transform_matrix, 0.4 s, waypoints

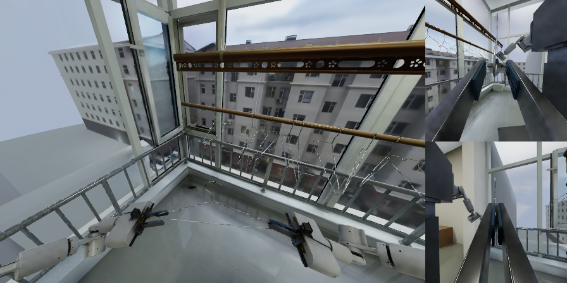R 305 -198 32, 12 90 41, 99 -13 0, 2. L 349 177 -3, -9 -94 34, -99 10 1, 28. Base. Camera 49 -1 470, 88 0 -47, 0 -100 0
right matrix: -0.052 0.991 0.122 0.305 -0.404 -0.133 0.905 -0.198 0.913 -0.002 0.408 0.032; gripper: 0.002
left matrix: 0.039 -0.995 -0.092 0.349 0.335 0.100 -0.937 0.177 0.942 0.006 0.337 -0.003; gripper: 0.028
base: 0.000 0.000 0.000

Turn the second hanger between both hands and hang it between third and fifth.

right matrix: -0.052 0.991 0.124 0.305 -0.402 -0.134 0.906 -0.198 0.914 -0.002 0.406 0.031; gripper: 0.000
left matrix: 0.036 -0.995 -0.094 0.348 0.340 0.101 -0.935 0.174 0.940 0.002 0.342 0.001
